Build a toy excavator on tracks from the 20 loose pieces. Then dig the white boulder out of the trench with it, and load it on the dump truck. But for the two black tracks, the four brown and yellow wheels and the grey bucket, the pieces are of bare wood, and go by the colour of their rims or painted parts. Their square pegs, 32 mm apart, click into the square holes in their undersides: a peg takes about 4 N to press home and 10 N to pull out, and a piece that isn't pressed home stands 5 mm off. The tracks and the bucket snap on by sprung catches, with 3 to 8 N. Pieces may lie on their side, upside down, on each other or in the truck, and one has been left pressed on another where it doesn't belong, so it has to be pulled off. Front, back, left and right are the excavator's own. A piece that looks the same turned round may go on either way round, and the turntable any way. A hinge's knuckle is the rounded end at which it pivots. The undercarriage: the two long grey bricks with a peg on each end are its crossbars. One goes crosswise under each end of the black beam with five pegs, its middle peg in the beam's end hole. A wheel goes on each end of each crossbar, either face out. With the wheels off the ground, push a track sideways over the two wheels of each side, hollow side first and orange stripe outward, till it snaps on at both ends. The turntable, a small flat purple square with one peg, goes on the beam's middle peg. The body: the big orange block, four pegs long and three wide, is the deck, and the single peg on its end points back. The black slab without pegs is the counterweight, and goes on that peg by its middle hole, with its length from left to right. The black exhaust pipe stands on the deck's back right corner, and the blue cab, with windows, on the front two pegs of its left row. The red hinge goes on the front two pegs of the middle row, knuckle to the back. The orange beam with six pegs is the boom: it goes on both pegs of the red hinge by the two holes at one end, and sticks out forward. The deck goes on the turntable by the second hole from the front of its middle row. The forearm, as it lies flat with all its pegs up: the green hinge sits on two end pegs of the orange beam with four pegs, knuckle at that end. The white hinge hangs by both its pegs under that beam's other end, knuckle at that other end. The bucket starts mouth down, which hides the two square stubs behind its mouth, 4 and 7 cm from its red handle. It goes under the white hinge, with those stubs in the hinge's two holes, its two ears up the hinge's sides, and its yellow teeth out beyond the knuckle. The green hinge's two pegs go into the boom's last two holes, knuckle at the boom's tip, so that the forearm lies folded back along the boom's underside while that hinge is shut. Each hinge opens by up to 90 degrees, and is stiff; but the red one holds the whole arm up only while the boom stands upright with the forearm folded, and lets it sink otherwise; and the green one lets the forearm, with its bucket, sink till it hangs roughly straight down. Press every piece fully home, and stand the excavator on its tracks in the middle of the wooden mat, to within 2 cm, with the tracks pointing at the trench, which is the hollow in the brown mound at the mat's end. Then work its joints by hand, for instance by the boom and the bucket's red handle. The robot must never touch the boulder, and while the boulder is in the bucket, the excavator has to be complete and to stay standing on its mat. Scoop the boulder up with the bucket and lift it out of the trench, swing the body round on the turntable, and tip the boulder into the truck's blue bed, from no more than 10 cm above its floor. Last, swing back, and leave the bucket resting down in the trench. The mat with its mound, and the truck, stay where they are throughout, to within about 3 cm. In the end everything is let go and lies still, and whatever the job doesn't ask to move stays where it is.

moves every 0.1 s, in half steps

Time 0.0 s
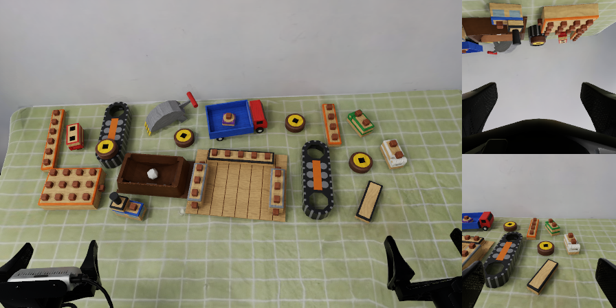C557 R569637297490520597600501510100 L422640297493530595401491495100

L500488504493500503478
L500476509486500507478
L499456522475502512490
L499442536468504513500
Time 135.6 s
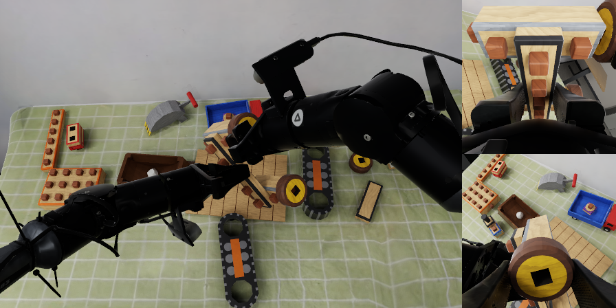C557 R500606327447573544575516564051 L499626322585532543551427454031

R504494498 L498504501
R502494499 L496504502
R502496499 L496506502
R503496501 L498506501
L497506499
L498506501
L498506501
L498504501
L498504501
L498504501
L500504500
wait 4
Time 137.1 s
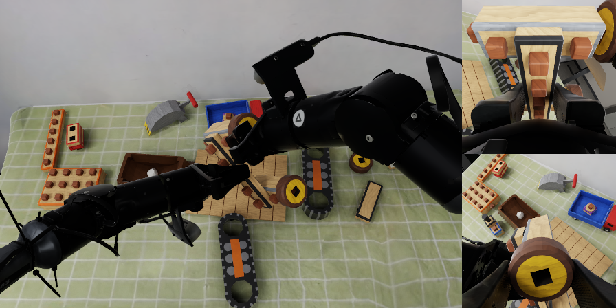C557 R501605326447573544575515565051 L499626322585531542550428453031

R498504501503502501490 L501498497
R496512502505504502490 L504494494501502497490
R496518506504504500490 L512480488504506494490
R495520509 L518468483507510492490
R495520509499502498490 L520462482509512491490
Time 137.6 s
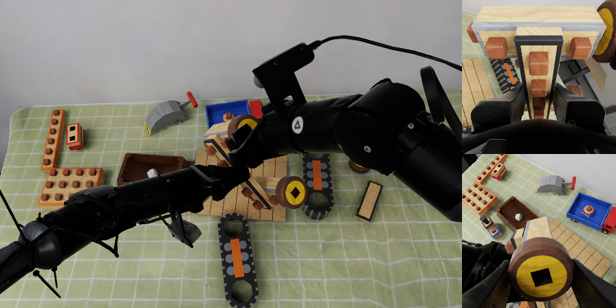C557 R500606326447571546575514564051 L499626322585532542550427453031

R494524507 L523456478510514489490
R494528507495502498490 L526450475512516488490
R493532508494502496490 L529448471515516489490
R493534510494502496490 L529444469516518488490
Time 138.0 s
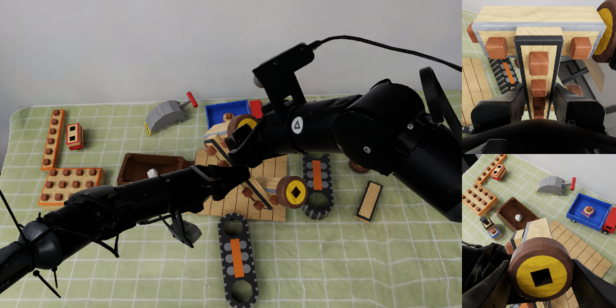C557 R500606326447571546575514564051 L499626321585531542550426454031

R493538508493500494490 L531440468518520487490
R493540510493500494490 L532436465518522487490
R492544511493500494490 L535432462520522486490
R491544509493500494490 L533432462519522484490
R493542508493500494490 L533434462520522486490
R491544509493500494490 L533434462520522486490
R491544509493500494490 L533434462520522486490
R491542509493500494490 L533434462520522486490
R493542508493500494490 L533434462520522486490
R493544508493500494490 L532436465518522487490
R493544508493500494490 L532436465518522487490
R493544508492500493490 L532436465518522487490
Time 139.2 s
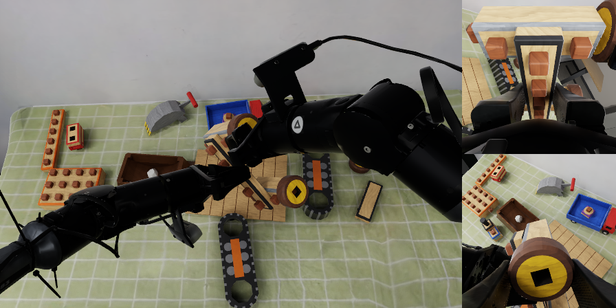C557 R500606327447571547576514564051 L499626321585531542549426455031

R493544508492500493490 L531438463520522486490
R493544508492500493490 L531438463520522486490
R493544508491500491490 L531438463521522488490
R493544508488500488490 L532440465521522488490
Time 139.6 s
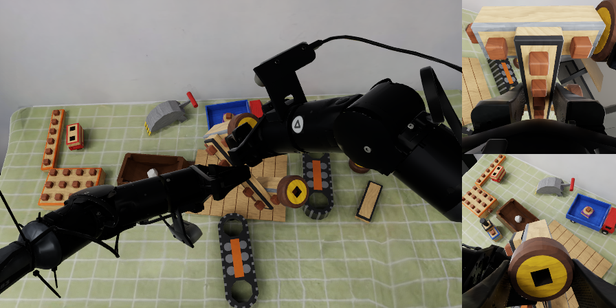C557 R500606327447571547576514563051 L499625321586531542549426454031

R493544508488500488490 L530440466521520488490
R493546508489500490490 L530442466519520489490
R493546508491500491490 L527446468517518490490
R493546508491500491490 L527446468516518488490
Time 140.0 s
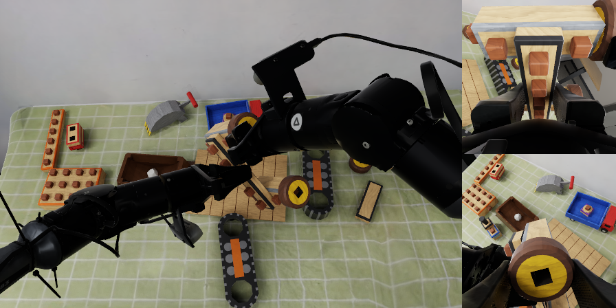C557 R500605327448572546576514563051 L500625321586530541548426453031

R493546510491500491490 L527446468516518488490
R493546510492500493490 L527446468516518488490
R493546510492500493490 L527446468517518490490
R491546509491500491490 L525450468515518491490
R491546509492500493490 L525450468515518489490
R493546508492500493490 L526450470515518489490
R493548510492500493490 L526450470515518491490
R493548510491500491490 L525450468515518491490
R493540508493500494490 L518466478512512492490
R494532507496500495490 L511478486509508496490
R496528506496500497490 L507488490506506499490
R496524506497500499490 L505494496504504500490
R495520504 L502498499503502501490
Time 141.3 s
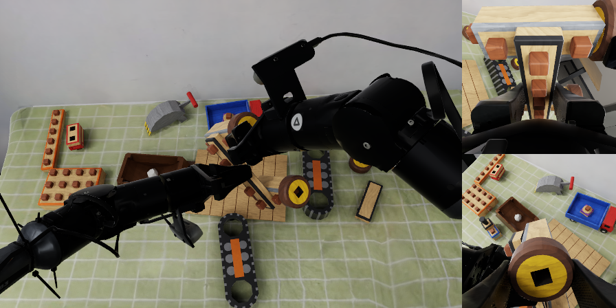C557 R500605326448572546576514563051 L500624321586529541548426453031

R495518503500498500490 L498502501501500502490
R495516503 L497504504
R496512502 L495508504499498503490
R500508500500498500490 L493512508497496504490
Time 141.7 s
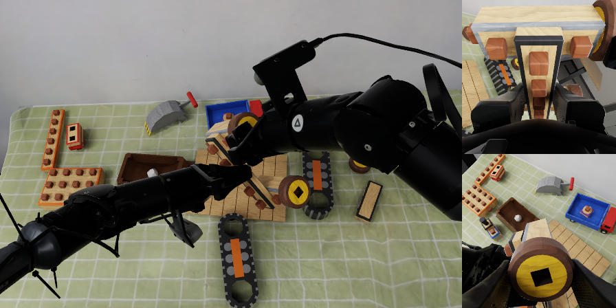C557 R500605326448571547576514564051 L500624321586530541548427452031

R503504496 L490516511496494506490
R503502496 L488518512496492506490
L488518512496492506490
R500504500 L488518512495492504490
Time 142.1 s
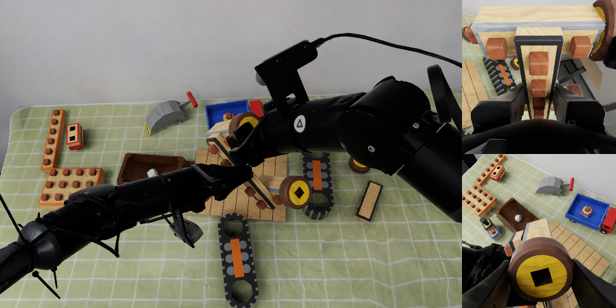C557 R501605326448571547576514564051 L500624321586529541548427451031

R500506500 L486520513494492505490
R500506500 L486520513494492507490
R500506500 L486520513494492505490
R500506500 L488518512495492504490
R500506500 L487518510495494504490
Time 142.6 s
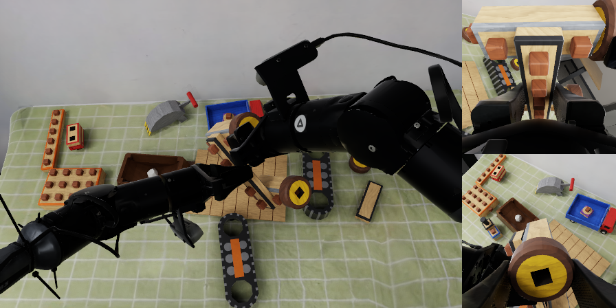C557 R501605326447571547576514564051 L500624321586529541548427451031

R500506500 L487518510495494504490
R500504500 L491516509495494504490
L491514509495494504490
L493512508497496504490
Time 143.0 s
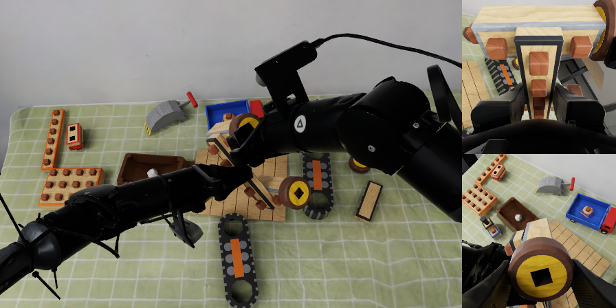C557 R501605326447571547575514564051 L500625321586530541549428451031

L492510506496496502490
L494508505
L494508505
L495506504
L495504504
L497504504
L497504504
L497504504
L497502504
R502498499501500502516 L481500520500492500490
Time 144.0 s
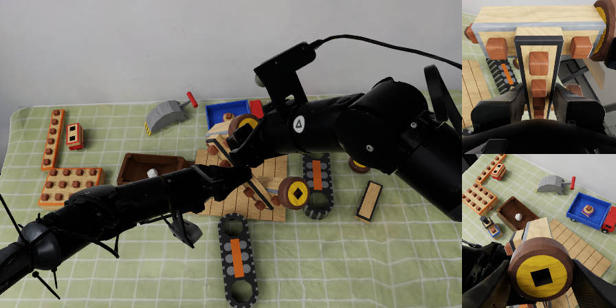C557 R501606326447571546575514564053 L499625321585531542550428452031

R500498500501500502516 L464498537500486500490
R508490494500500500511 L446496550502480499490
R512486488 L453482542507484497490
R515480484 L457474536509488496490
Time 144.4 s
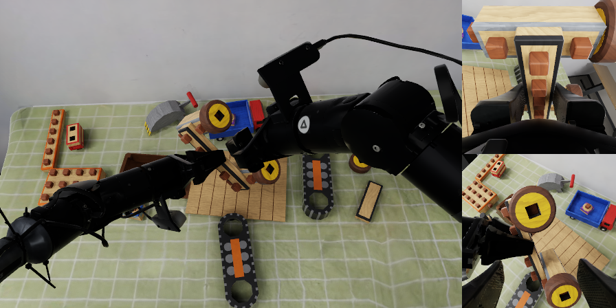C557 R502605325448572546575514565066 L488628331577535554559428463031

R509482491 L480472518510496498490
R503494488494504501500 L476470520512496497490
R500504485489506501500 L469470523512494497490
R497508479485508500500 L456468529512490497490
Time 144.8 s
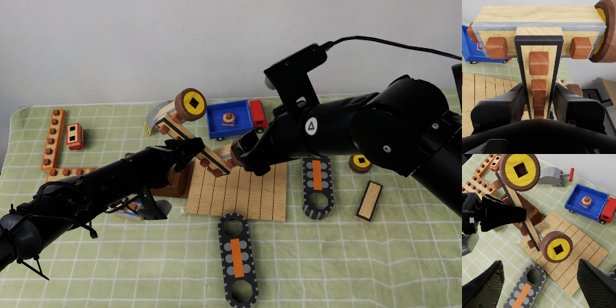C557 R504605322450575543576515563066 L477628338568535564563428472031

R496504486489506501500 L481468516512498497490
R486526489487508500500 L480470514513498499490
R475548489483512497500 L470472516511496499490
R466572489476516496500 L454474524511490499490
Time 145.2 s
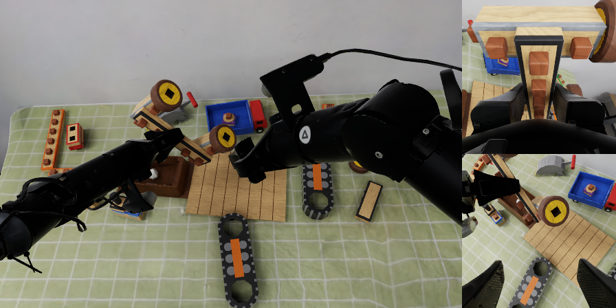C557 R503608320452578540579519558066 L467628343561535571566428479031

R474562492480512496500 L475474514511498499490
R475570489481512493524 L505474502511506499490
R474574486481514491524 L523474493511512499490
R470586483478516490511 L531474490511514499490
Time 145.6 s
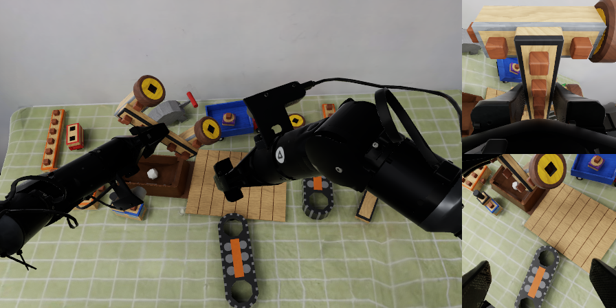C557 R499619317458584534584522550089 L461628346556535575567428483031

R471592480477518489500 L532474492511514499490
R474594477479520488500 L533476491511514499490
R473592475479520488500 L529476491511512499490
R477590473481520487500 L523478493508510498490
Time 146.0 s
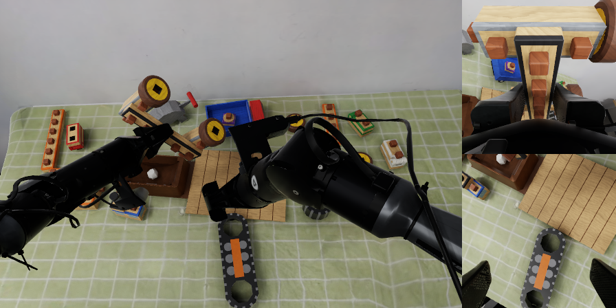C557 R496631313466590527589521540089 L463627345559534573567429479031

R479590470482520486500 L513484499506506499490
R483590468484520485500 L506488499
R487590467488520484500 L502494499
R488590464490520483500
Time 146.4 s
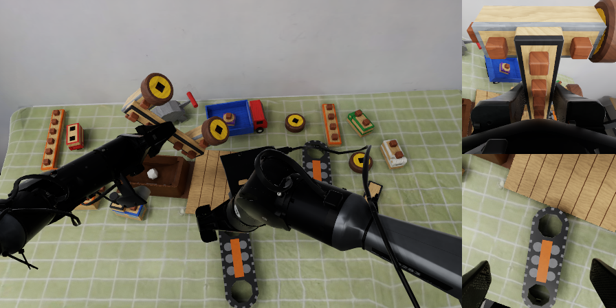C557 R495646307479596521595515528089 L465625345561532573566429476031

R488584466491518485500
R492562477493514490500
R493552481496512491500
R496548482498510492500
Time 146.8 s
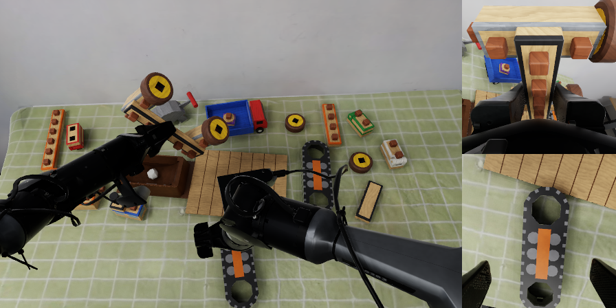C557 R494655302487598518598509520089 L465625345561532573566429476031

R495548480498510492500
R497544484498510492500
R496538486499508494500
R497532488499506494500
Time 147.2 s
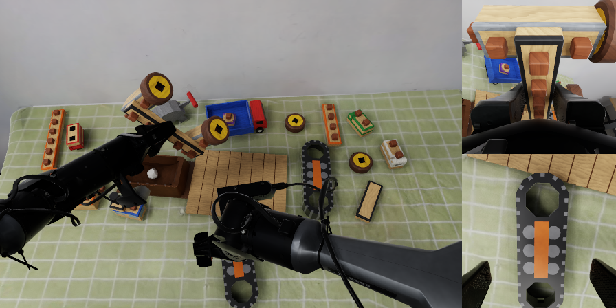C557 R495660300492598517599505515089 L465625345561532573566429476031

R497530488500504496500
R498528490500504496500
R498528490500504496500
R498528490500504496500
